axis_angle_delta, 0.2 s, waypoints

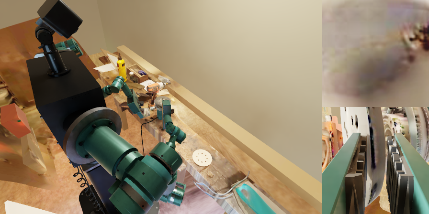R 439 90 167, 47 81 -34, -18 -29 -94, 11. L 325 210 84, 31 -15 -94, -42 -91 0, 69. Camera -57 -586 894, 43 62 -65, 82 -57 0

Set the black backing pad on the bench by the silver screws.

right position: 0.8 -4.2 0.0; rotation: -0.36 -0.58 -0.73 0.3; gripper: 0.6
left position: -0.1 0.1 0.0; rotation: 0.78 0.41 -0.47 0.4; gripper: 6.6
